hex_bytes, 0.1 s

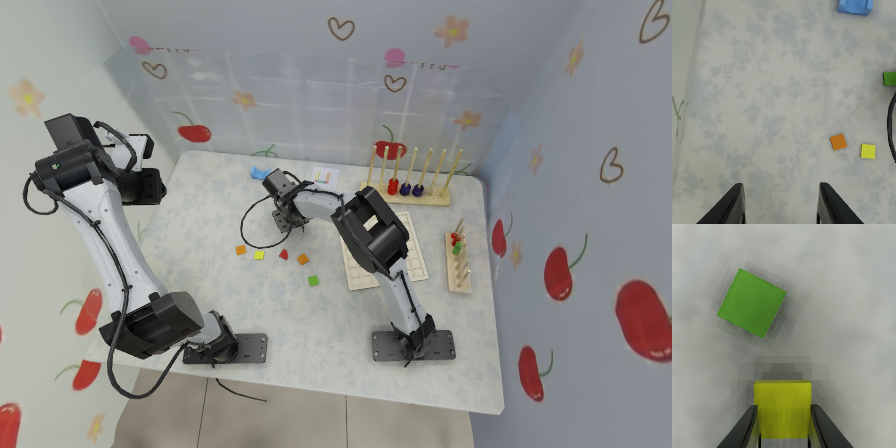R -139 887 521, -20 93 31, 86 2 51, 24. L -384 589 422, -2 86 51, 100 1 2, 34. Camera 914, -1 87 50, 100 1 0

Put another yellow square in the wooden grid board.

7B386A79A7FB7EB844D15800800800800800800AA4
